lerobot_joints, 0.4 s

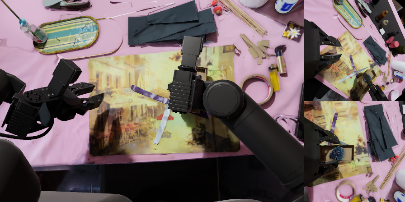R joints 0 -43 33 -119 -110 36 -80, 273 -186 35, 15 -2 -99, -17 -99 0, 68. L joints -50 60 -87 -137 100 42 57, 256 90 116, 31 -26 -91, -64 -77 0, 35. Camera 151 -204 847, 11 17 -98, 1 -99 -17
{"right_j1.pos": 0.0, "right_j2.pos": -42.9, "right_j3.pos": 33.0, "right_j4.pos": -118.7, "right_j5.pos": -109.8, "right_j6.pos": 35.5, "right_j7.pos": -80.3, "right_grip.pos": 63, "left_j1.pos": -50.2, "left_j2.pos": 59.6, "left_j3.pos": -86.6, "left_j4.pos": -137.1, "left_j5.pos": 99.5, "left_j6.pos": 42.0, "left_j7.pos": 56.7, "left_grip.pos": 32}

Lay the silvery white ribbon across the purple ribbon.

{"right_j1.pos": 1.7, "right_j2.pos": -36.6, "right_j3.pos": 38.4, "right_j4.pos": -121.3, "right_j5.pos": -104.9, "right_j6.pos": 24.3, "right_j7.pos": -86.8, "right_grip.pos": 53, "left_j1.pos": -50.2, "left_j2.pos": 59.6, "left_j3.pos": -86.6, "left_j4.pos": -137.1, "left_j5.pos": 99.5, "left_j6.pos": 42.0, "left_j7.pos": 56.7, "left_grip.pos": 33}
